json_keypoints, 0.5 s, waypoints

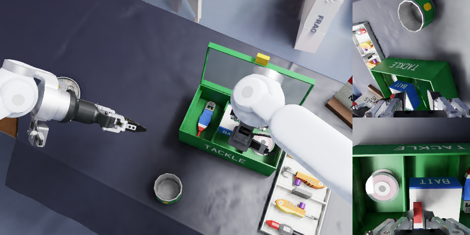R 574 -43 114, 26 0 -97, 2 100 0, 12. L 432 191 193, 30 -71 -64, 31 71 -64, 32. Camera 170 -13 1026, 35 15 -92, 38 -92 0
{"right": {"points": [543.5, -43.2, 230.3, 574.2, -59.2, 114.4, 574.7, -27.3, 114.5]}, "left": {"points": [396.4, 275.9, 269.5, 439.9, 209.2, 176.1, 424.0, 172.8, 209.0]}}

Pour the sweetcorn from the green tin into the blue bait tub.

{"right": {"points": [541.6, -42.6, 175.2, 571.9, -54.3, 59.2, 572.4, -34.3, 59.1]}, "left": {"points": [396.1, 275.9, 270.0, 439.5, 208.9, 176.8, 423.7, 172.9, 209.3]}}
